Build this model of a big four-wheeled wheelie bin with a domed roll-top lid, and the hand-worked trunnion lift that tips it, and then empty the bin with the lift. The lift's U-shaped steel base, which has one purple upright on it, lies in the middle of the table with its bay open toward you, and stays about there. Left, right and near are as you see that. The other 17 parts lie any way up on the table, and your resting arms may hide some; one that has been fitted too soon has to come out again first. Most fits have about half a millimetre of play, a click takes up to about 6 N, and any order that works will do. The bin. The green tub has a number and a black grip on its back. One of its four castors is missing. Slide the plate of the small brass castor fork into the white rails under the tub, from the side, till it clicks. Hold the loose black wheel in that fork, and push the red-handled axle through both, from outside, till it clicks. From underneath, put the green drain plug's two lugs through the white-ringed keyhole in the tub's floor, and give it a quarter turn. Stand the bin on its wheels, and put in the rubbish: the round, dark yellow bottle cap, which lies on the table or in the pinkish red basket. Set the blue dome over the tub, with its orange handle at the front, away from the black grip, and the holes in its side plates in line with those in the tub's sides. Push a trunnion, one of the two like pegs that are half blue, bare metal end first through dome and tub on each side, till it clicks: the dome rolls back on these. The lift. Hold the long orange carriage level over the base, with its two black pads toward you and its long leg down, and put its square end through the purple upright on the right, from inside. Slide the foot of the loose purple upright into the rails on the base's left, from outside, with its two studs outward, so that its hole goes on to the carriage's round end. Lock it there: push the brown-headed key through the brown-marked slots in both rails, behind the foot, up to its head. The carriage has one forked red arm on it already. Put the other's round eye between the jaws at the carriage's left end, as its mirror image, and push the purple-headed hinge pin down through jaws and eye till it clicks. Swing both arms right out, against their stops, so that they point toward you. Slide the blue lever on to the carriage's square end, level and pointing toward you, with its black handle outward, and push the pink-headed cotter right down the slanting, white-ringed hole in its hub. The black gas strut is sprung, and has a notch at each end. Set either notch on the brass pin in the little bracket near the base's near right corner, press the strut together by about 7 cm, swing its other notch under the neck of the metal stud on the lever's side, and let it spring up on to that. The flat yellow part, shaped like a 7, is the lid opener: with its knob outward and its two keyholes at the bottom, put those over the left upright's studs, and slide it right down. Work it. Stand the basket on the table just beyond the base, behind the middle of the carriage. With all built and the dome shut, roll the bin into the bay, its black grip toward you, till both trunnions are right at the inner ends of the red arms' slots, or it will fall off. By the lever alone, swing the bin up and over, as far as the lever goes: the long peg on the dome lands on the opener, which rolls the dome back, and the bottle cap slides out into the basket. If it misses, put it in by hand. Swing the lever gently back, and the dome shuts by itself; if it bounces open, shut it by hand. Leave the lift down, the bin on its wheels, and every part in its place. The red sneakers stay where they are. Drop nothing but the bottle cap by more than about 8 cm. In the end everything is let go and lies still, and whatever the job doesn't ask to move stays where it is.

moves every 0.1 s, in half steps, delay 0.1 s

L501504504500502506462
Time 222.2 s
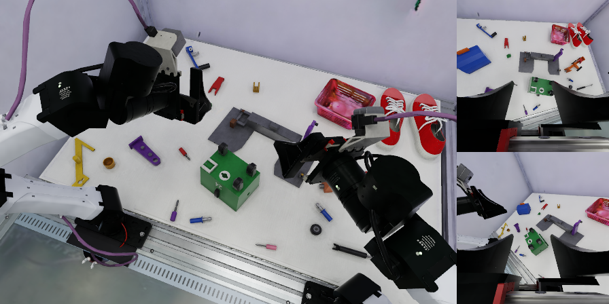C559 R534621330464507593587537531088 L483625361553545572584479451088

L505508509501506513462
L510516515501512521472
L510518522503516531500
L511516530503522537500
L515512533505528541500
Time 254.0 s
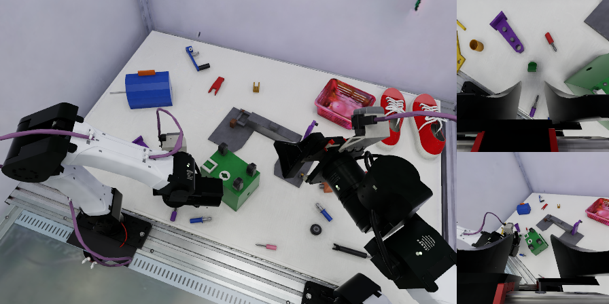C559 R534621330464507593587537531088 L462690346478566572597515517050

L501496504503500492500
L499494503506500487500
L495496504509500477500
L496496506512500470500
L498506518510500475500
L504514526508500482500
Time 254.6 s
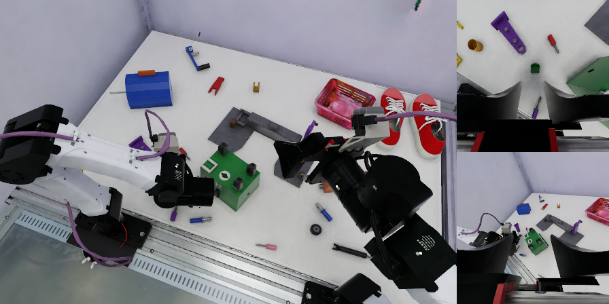C559 R534621330464507593587537531088 L459691347484565574598505517050

L511514524505500490500
L509516524504500494500
L513512523502502495500
L510512522
L510510520
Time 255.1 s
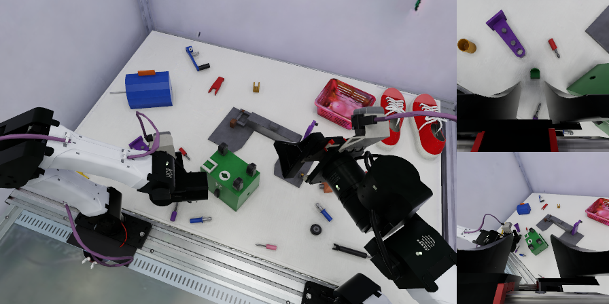C559 R534621330464507593587537531088 L458694351484565574598502519050

L511508517503504497500
L509508518503504497500
L507506519
L509506518
L510502515503504497500
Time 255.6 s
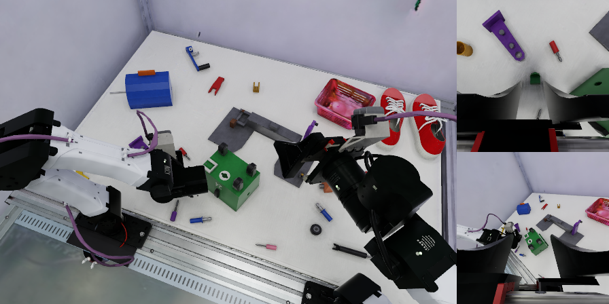C559 R534621330464507593587537531088 L458697353485566574598502519050

L511502513503504497500
L511498511
L509498507
L508496505
L507496506
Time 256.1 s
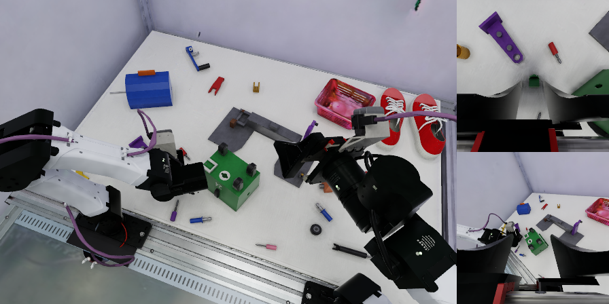C559 R534621330464507593587537531088 L458698354486565574598502517050

L507496506
L506496504
L506496504
L506496504
L506496504
L506496504
L506496504
L506496504
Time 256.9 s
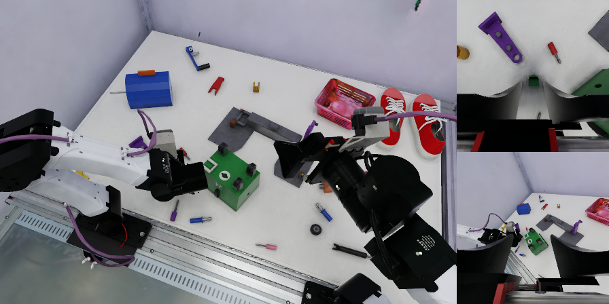C559 R534621330464507593587537531088 L458698354486565574599502517050

L504496505
L503496503
hold
hold
hold
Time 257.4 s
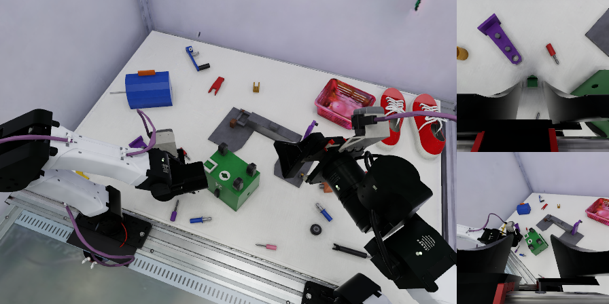C559 R534621330464507593587537531088 L459697354487565575599500517050

L500500500500500500460
L500500500500500500460
L500500500500500500461
L500500500500500500480
L500500500500500500480
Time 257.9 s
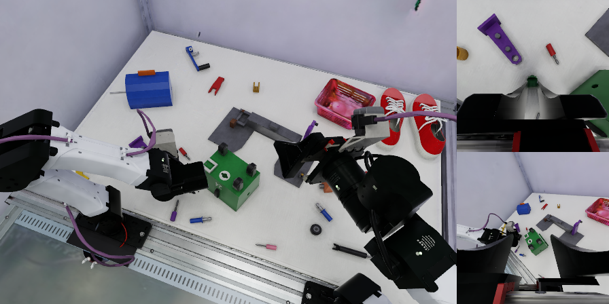C559 R534621330464507593587537531088 L459697354487565575599501517021

L500500500500498500480
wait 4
L500482500
L500464500
L508446493491504504490
L521432488485510506490
L527434475473516513490
L522444462461524521490
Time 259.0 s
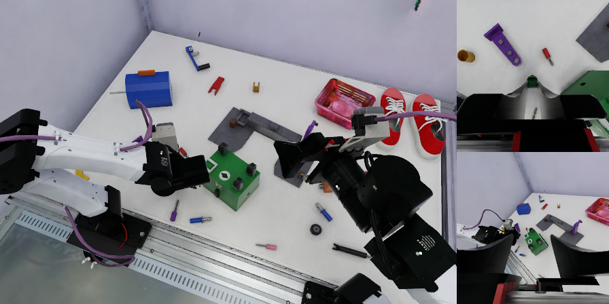C559 R534621330464507593587537531088 L462688355488566574599501515021

L516452451452528527490
L511454444447532529490
L507452440445534530490
L504450437444536528490
L500444434445538525490
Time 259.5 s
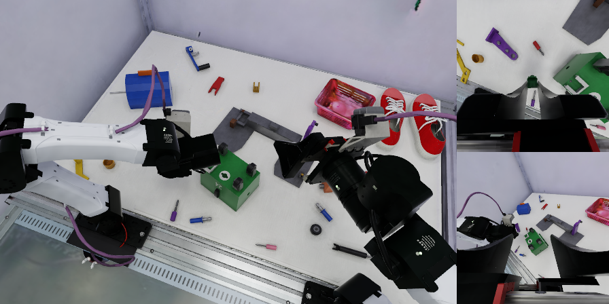C559 R534621330464507593587537531088 L467678350490578562599512500021

L497442430445540525490
L497438430444540521490
L497438430444540521490
L523452442444540517490
L549468456444542515490
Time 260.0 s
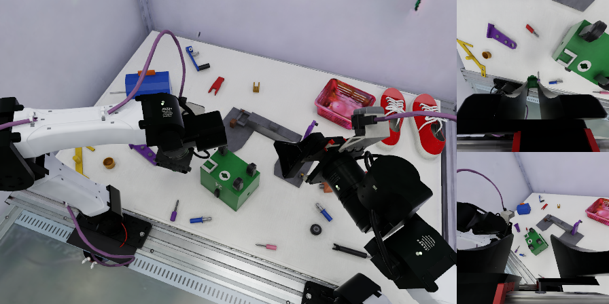C559 R534621330464507593587537531088 L469664342493591541595519474021

L547486465455532511490
L559498475457532506490
L567500479458532501490
L573496485461530498490
L586502491462532495490
